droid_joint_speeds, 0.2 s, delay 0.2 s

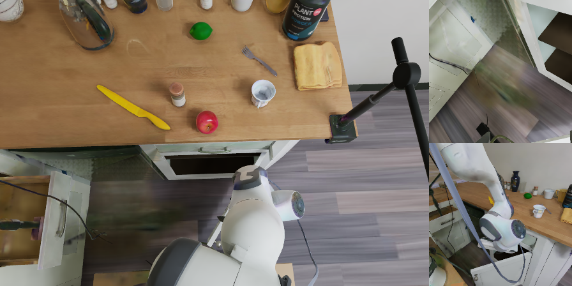R joints -2 12 -29 -154 53 136 -72, 299 -103 420, 2 53 -85, 64 -66 -39, 79. Camera 241 -32 1456, 30 -3 -95, -4 -100 2

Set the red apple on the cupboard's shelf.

[0.15, -0.50, 0.14, -0.09, 0.62, 0.40, 0.12, 0.00]
